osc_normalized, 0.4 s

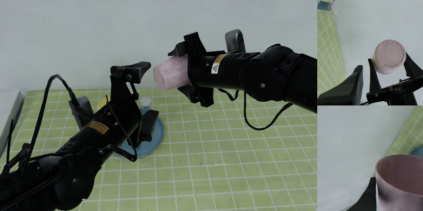R 418 -7 259, 69 48 -53, -46 -26 -85, 70. L 343 64 272, 87 -46 -17, 24 11 96, 100. Camera 29 40 575, 67 0 -74, -2 -100 -2

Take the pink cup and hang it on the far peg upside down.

[0.001, 0.002, 0.003, -0.006, -0.002, 0.002, 0.42, 0.247, -0.099, -0.101, -0.042, -0.003, -0.004, -0.76]
